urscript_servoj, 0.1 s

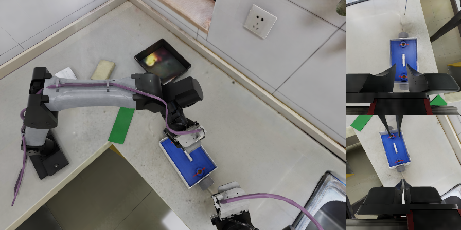R joints 1 93 80 -50 -44 -61, 371 -210 183, 33 70 -64, 94 -33 12, 2. L joints -29 128 115 -48 44 54, 407 -34 136, -4 -78 -62, -100 8 -5, 31. Camera 284 -114 725, 24 30 -92, 79 -61 0
servoj([0.0098, 1.6202, 1.4031, -0.8675, -0.7647, -1.0732]) # right
rq_move(250) # right
servoj([-0.5134, 2.2311, 2.0109, -0.8325, 0.7744, 0.9455]) # left
rq_move(163) # left

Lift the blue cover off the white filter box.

rq_move(255) # right
servoj([-0.5374, 2.2613, 1.9628, -0.7708, 0.7587, 0.8961]) # left
rq_move(166) # left
